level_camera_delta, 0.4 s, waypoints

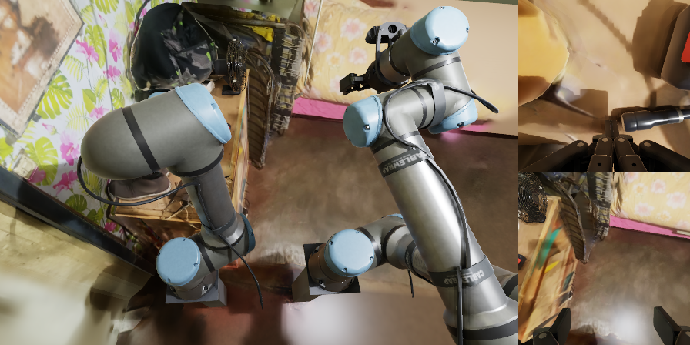R 278 559 559, -5 88 47, 100 1 8, 87. L -302 972 591, 0 100 -6, 100 0 -8, 0. Camera 988, 1 87 48, 100 -1 0

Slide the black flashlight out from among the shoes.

L525500498501501500501
